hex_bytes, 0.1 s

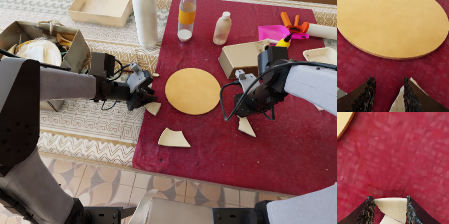R 250 521 273, -4 98 18, 97 0 23, 33. L -50 520 329, 81 54 22, 33 -12 -94, 30. Camera 551, 1 89 46, 100 -1 0

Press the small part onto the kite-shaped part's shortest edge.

800800800808802802B7C800800800800800800AD6
